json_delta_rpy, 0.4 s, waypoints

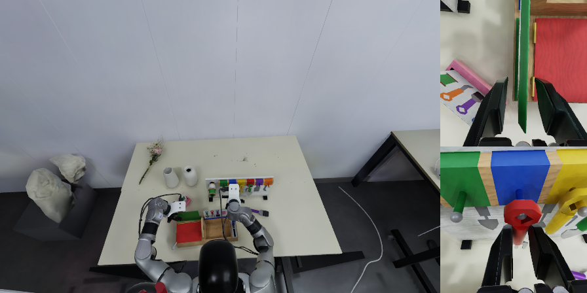R 427 -73 152, 86 -5 -50, -6 -100 0, 13. L 323 190 112, 4 -48 -88, -100 -7 -1, 30. Camera -54 -19 1076, 65 0 -76, -4 -100 -3

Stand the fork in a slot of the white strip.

{"right": {"position": {"x": -0.4, "y": 0.0, "z": 0.0}, "rotation": {"roll": 0.0, "pitch": 0.0, "yaw": 0.1}, "grip": 0.00}, "left": {"position": {"x": -1.4, "y": 9.5, "z": 0.2}, "rotation": {"roll": 2.4, "pitch": 0.2, "yaw": -0.1}, "grip": 0.37}}
